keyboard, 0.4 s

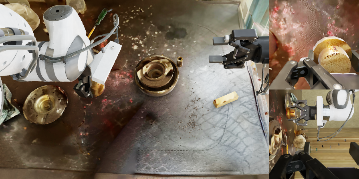R 156 624 480, -100 0 4, 0 -100 1, 75. L -214 783 479, 2 100 0, -35 1 -94, 68. Camera 852, -8 86 51, 100 10 0

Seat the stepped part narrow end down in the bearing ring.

R> a52 f15 w6 z10 L> d23 r33 w2 k1 l10 x41
